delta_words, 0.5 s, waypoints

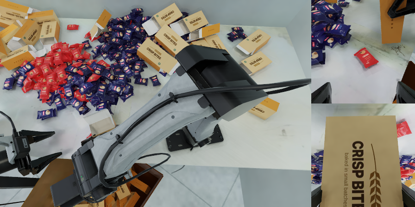R -143 491 136, -29 70 65, -91 1 -41, 67. L -308 511 109, 78 40 48, 50 5 -86, 69. Camera 599, 0 90 43, 100 0 0

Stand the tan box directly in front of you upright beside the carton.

R left 13 down 19 away 1 tipaway 6 ccw 2 tipleft 3 close 2 L right 30 up 3 near 19 tipaway 2 cw 2 tipright 9 close 1
